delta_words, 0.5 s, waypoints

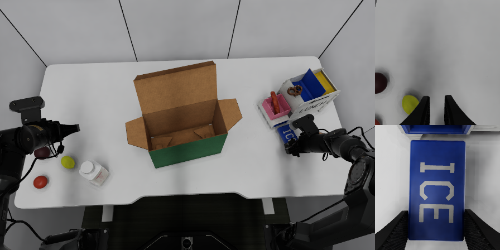R 383 839 319, -13 93 34, 93 -1 37, 50. L -365 652 287, -9 86 50, 98 -1 21, 12. Camera 880, 0 91 42, 100 0 0

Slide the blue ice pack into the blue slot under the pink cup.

R left 2 up 1 away 6 tipaway 0 close 10 L left 1 up 1 away 1 tipaway 1 tipleft 1 close 1
